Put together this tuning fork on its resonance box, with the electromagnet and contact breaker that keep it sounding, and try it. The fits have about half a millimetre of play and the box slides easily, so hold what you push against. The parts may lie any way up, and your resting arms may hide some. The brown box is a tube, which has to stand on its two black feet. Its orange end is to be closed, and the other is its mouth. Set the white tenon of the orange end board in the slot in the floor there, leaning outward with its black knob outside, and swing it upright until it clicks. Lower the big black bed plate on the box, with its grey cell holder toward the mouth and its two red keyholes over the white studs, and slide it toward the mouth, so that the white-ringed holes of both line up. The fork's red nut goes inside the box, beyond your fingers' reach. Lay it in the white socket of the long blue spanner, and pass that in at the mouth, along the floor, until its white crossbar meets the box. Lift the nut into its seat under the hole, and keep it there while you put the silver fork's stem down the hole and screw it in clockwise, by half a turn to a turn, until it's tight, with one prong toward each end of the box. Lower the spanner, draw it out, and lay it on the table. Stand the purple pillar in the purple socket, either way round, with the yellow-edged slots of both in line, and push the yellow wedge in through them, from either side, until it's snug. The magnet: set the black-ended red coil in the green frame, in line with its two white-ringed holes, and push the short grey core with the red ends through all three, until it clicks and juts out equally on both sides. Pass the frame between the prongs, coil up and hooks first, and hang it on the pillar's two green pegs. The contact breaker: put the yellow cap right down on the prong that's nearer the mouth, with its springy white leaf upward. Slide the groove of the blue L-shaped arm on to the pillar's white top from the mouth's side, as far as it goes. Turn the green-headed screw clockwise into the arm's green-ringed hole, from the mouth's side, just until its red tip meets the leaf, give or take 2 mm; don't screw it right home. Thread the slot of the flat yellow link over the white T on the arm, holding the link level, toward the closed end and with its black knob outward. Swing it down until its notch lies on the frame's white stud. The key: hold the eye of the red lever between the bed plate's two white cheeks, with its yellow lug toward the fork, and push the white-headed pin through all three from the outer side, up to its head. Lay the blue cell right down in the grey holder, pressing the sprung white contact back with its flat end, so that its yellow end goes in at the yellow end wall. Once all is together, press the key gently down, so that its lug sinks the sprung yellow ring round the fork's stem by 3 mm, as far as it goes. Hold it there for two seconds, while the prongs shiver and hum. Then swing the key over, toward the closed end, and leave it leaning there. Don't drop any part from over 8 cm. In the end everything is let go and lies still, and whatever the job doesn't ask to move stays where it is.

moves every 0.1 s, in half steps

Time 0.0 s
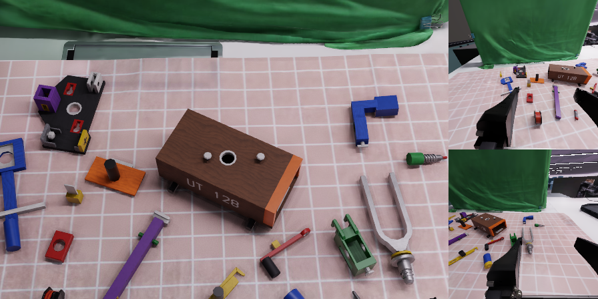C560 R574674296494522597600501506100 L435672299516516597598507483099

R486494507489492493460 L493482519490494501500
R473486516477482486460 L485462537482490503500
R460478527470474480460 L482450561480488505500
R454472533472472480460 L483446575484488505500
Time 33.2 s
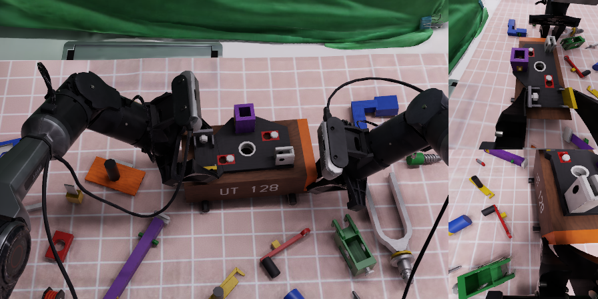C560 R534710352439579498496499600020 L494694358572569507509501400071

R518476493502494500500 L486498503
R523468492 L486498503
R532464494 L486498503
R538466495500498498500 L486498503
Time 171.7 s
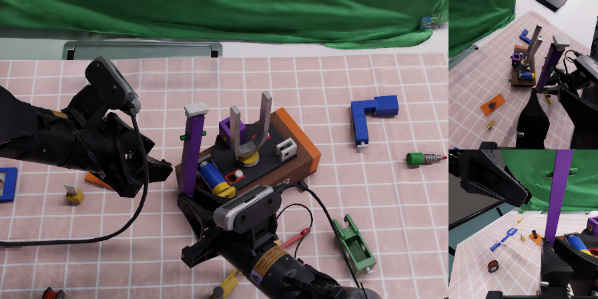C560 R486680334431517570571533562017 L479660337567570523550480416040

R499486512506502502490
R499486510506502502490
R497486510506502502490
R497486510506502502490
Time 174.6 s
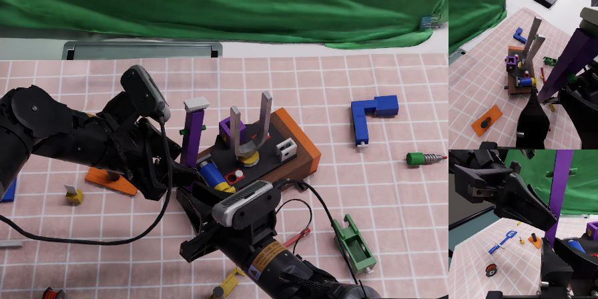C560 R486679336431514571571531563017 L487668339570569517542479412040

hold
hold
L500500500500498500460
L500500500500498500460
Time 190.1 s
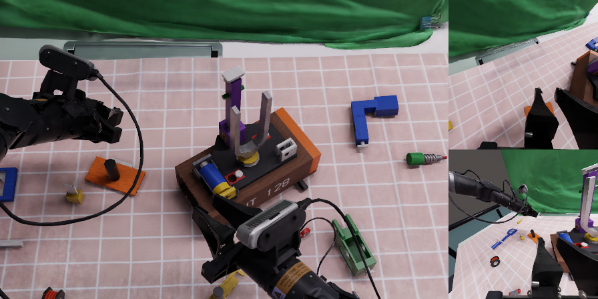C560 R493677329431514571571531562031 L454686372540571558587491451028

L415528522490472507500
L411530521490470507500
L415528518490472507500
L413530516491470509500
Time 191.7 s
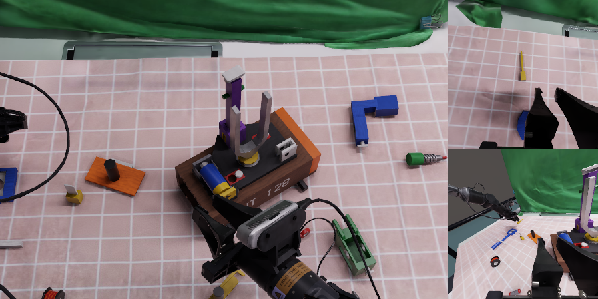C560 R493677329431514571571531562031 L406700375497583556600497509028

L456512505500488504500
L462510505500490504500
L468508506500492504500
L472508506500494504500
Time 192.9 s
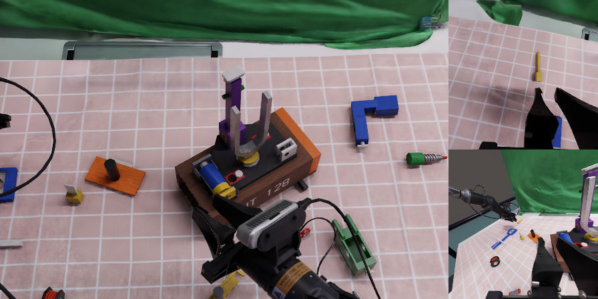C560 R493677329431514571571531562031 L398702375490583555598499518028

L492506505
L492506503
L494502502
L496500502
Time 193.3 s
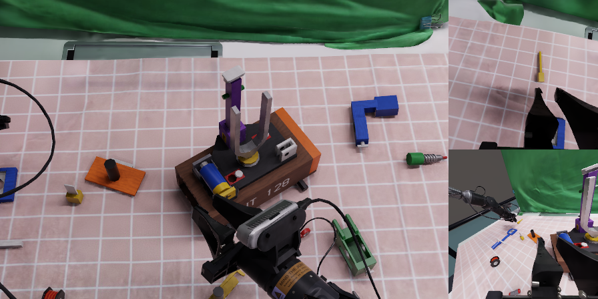C560 R493677329431514571571531562031 L397703375490583555598500518028

hold
hold
hold
L501514514500502500512
L500526522500502500512
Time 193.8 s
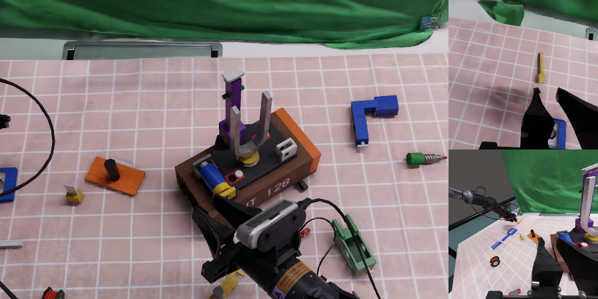C560 R493677329431514571571531562031 L396704376489583555598500518036

L500532526500502500506
L503524516
L505516514
L505514514
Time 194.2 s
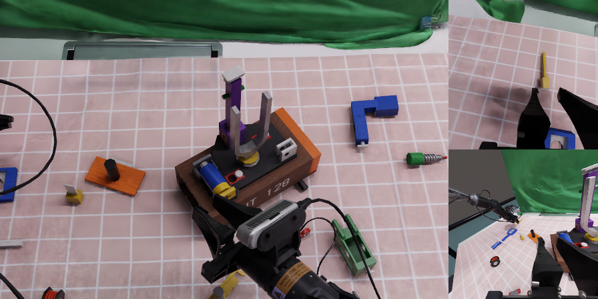C560 R493677329431514571571531562031 L395708379489583555598501518039

L503514514
L503514514
L505512510
L507512512
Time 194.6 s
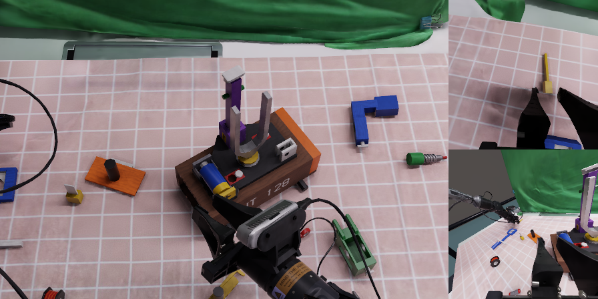C560 R493677329431514571571531562031 L395710380489583555598501518039

L505512512
L505512512
L506508506
L508502503
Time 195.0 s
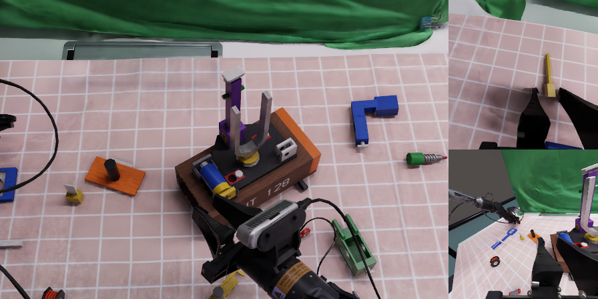C560 R493677329431514571571531562031 L394712382489583555598501518039

L508498503
L506498502
L508500501
L508500501
L506500502
L506500500
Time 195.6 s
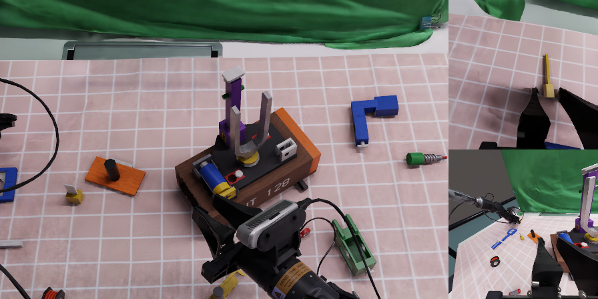C560 R493677329431514571571531562031 L395712382489583555598501518039

hold
hold
hold
hold
hold
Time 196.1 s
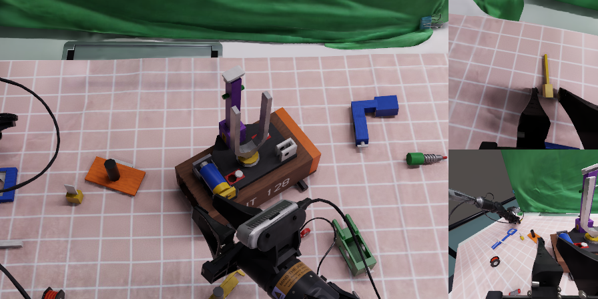C560 R493677329431514571571531562031 L395712382490583555598500518039

L500500500500500500461
L500500500500500500461
L500500500500500500476
L500500500500500500489
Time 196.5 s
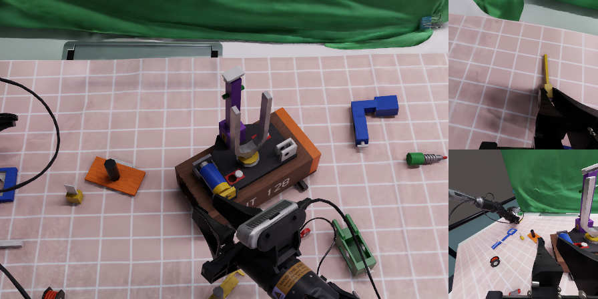C560 R493677329431514571571531562031 L395712382490583555598500518012

L500500498500500500489
L500500500500500500489
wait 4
R514518503503504488526 L500488498
R529536508508510475526 L502474498
R543552509509516465513 L514456497498506500490
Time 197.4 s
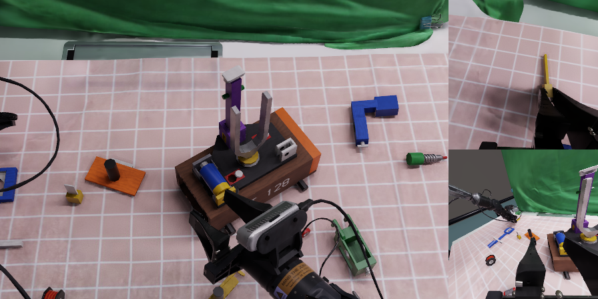C560 R495679330434516574575524561057 L396711382490583555598500518012

R551564510509518461500 L528444496498510502490
R549564508507516461500 L552444494498520502490
R547562507505514464500 L570450491498528502490
R541550507506512469500 L573460489498530502490
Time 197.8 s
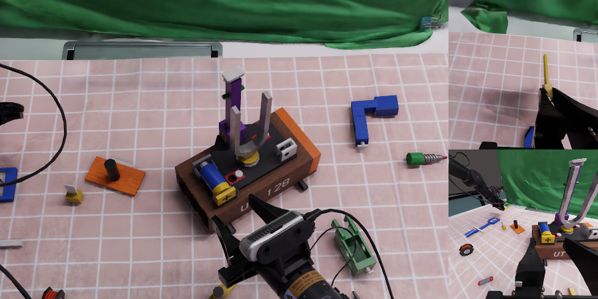C560 R503687331445524580583506555057 L404702382495582556600501507012

R526536504503508480500 L579472482496532500490
R514522501501504490500 L583480478496532500490
R506514500 L577484478496530500490
R504514498 L578486476496532500490
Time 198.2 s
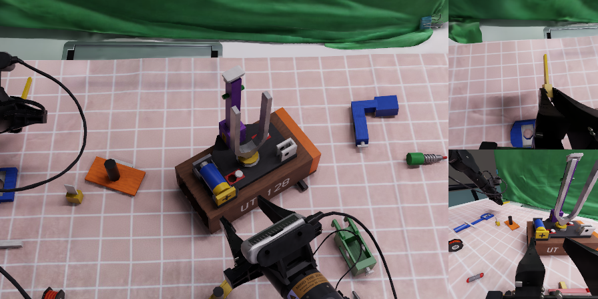C560 R505689332448526582585501553057 L416698380505583556599502489012

R504514498 L580486474496532500490
R502512498 L574488475498530500490
R502510498 L578488472498530500490
R502506498 L580488470498532498490
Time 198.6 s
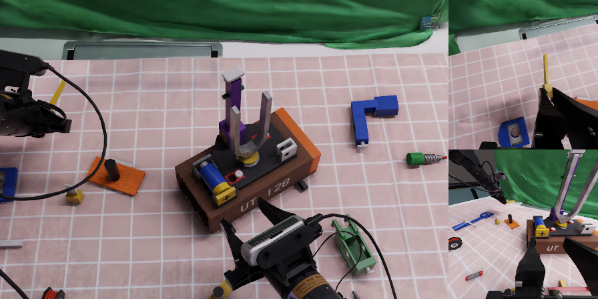C560 R505690331449526582585500553057 L429696377514583554596502472012

L576490470498530498490
L578490468498532498490
L580492466498532498490
L574492467498530498490
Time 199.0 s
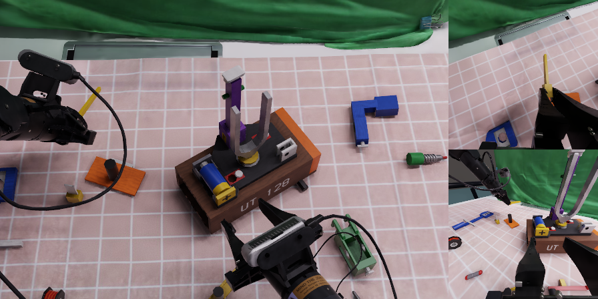C560 R506690331449526582585500553057 L442694373524582551590501456012

L575492462500532498490
L579492460500532498490
L575492460500530498490
L577494458498532498490
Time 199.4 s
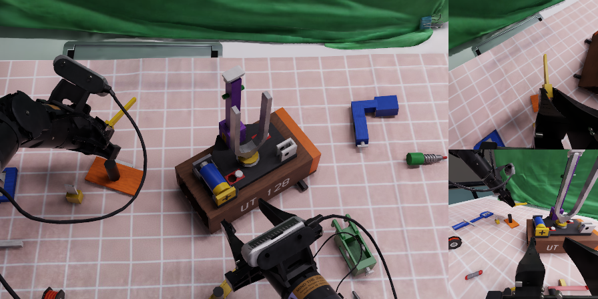C560 R506690331449526582585500553057 L454693368533582548581502442013

L577494456498532498490
L573494457500530498490
L575496454500530496490
L571496457500530496490
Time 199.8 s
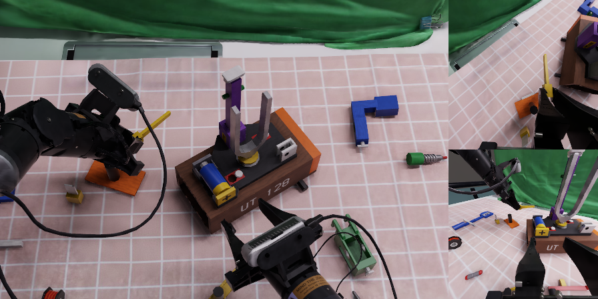C560 R506690331449526582585500553057 L466692362541581542570502429013

L565496459500528496490
L550498466498522498490
L540500469498518498490
L534500473498514498490
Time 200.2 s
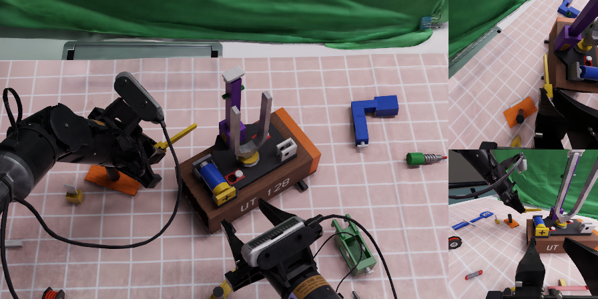C560 R506690331449526582585500553057 L474692358547580538561502421013

L530500476498514498490
L526500478498512498490
L523500480498510498490
L521502480498508498490
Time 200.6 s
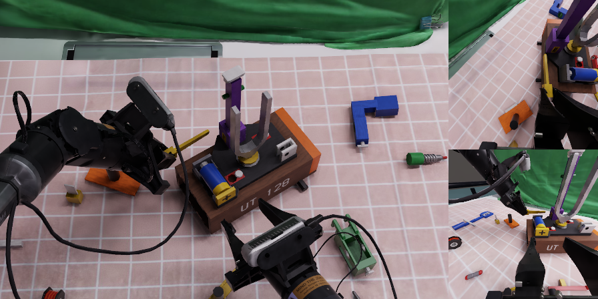C560 R506690331449526582585500553057 L478692356549579536557502418013

L521500480498508498490
L519500483498508498490
L515500485498508498490
L509500489
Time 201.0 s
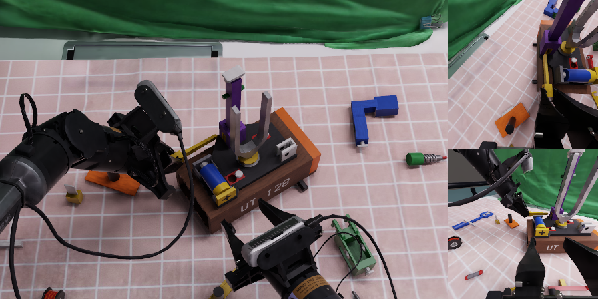C560 R506690331449526582585500553057 L481692355550579535554502416013

L507500489
L505500490
L505500490
L503500490
L503500490
L503500492
L502500494
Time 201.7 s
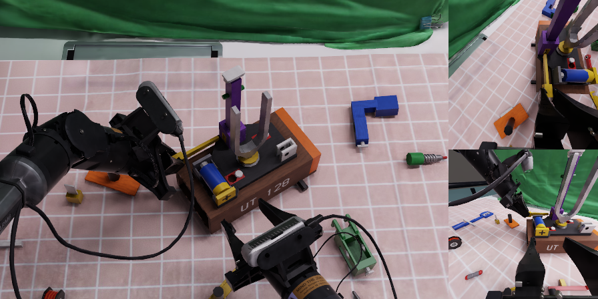C560 R506690331449526582585500553057 L481692354551579534553502415013

hold
hold
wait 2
R491504517
R482508529
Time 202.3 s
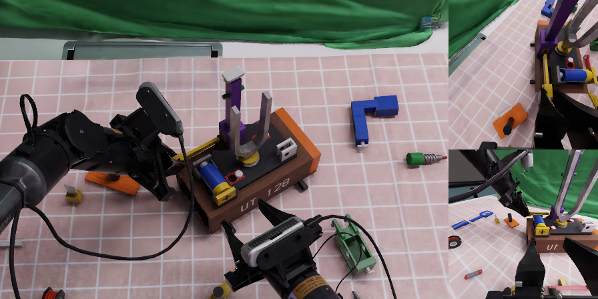C560 R505691332449527582585500553057 L481692354551579533553501415013

R479508538
R482502529
R486500523
R486500523
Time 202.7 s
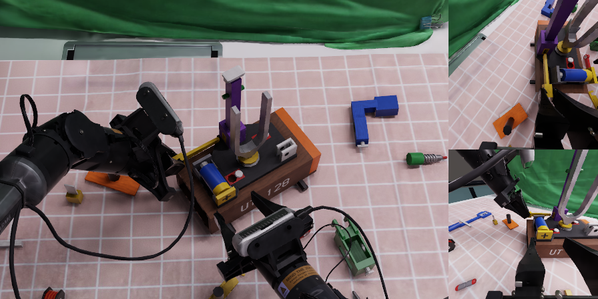C560 R503693336449527582585500553057 L481692354551579533553501415013

R484500523
R484500523
R487500521
R487500521
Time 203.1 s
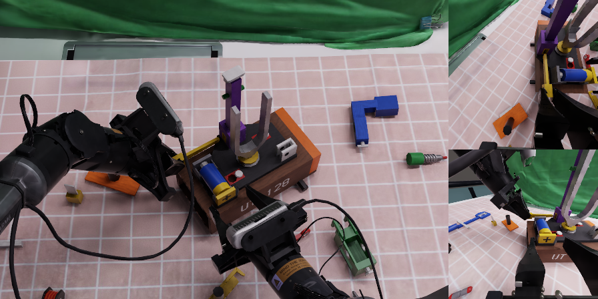C560 R501693338449527582585500553057 L481692354551579533553501415013

R487500521
R487500519
R491498515
R493496511
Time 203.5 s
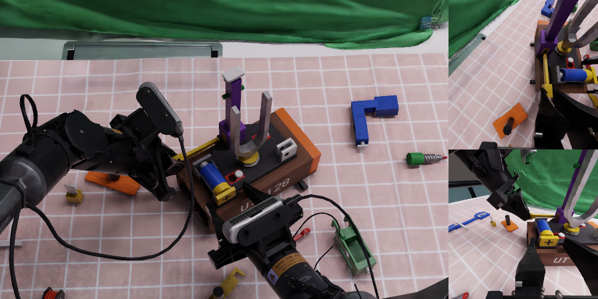C560 R500694340449527582585500553057 L481692354551579533553501415013

R495496508
R495496508
R497496508
R497496508
R496496506
